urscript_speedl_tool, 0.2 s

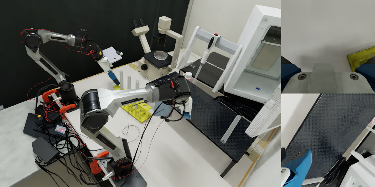R 250 558 521, 35 83 44, 15 -51 84, 41. L -121 691 906, 50 85 18, 46 -8 -89, 142. Camera 761, 5 67 74, 100 -7 0

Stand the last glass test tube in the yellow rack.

speedl(in_tool([-0.121, -0.046, -0.001, 0.00, -0.18, -0.63]), a=5) # right
rq_move(180) # right
speedl(in_tool([-0.003, 0.002, 0.002, 0.00, 0.00, 0.00]), a=5) # left
rq_move(0) # left
